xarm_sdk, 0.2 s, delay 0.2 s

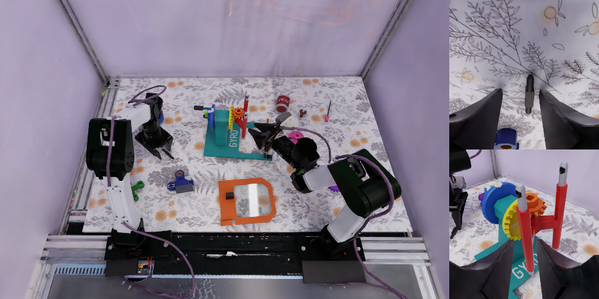R 351 -68 191, 70 70 15, 70 -71 -1, 28. L 359 272 17, 6 9 -99, 75 -66 -1, 40. Camera -194 15 965, 51 2 -86, 1 -100 -1
right.set_servo_cartesian([351.4, -68.2, 191.1, -1.9, -81.1, -133.4])
right.set_gripper_position(281)
left.set_servo_cartesian([359.5, 272.1, 17.1, -179.3, -6.2, 48.8])
left.set_gripper_position(405)

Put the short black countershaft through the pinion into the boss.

right.set_servo_cartesian([351.5, -68.3, 191.2, -1.9, -81.1, -133.4])
right.set_gripper_position(275)
left.set_servo_cartesian([363.9, 265.3, 17.5, -180.2, -7.1, 48.0])
left.set_gripper_position(401)
